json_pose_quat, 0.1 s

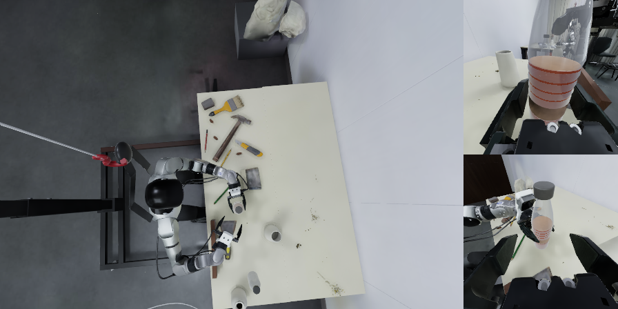R 285 -149 200, 50 79 -35, 84 -53 -1, 81. L 324 -101 133, 14 -99 -2, -99 -14 1, 55. Camera 283 -45 1360, 3 18 -98, 99 -11 1
{"right": {"position": [0.285, -0.149, 0.200], "rotation": [0.280, -0.720, -0.393, -0.498], "gripper": 0.081}, "left": {"position": [0.324, -0.101, 0.133], "rotation": [0.463, 0.541, -0.464, 0.527], "gripper": 0.055}}

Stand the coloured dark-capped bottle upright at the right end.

{"right": {"gripper": 0.082}, "left": {"position": [0.323, -0.103, 0.133], "rotation": [0.464, 0.540, -0.466, 0.526], "gripper": 0.014}}
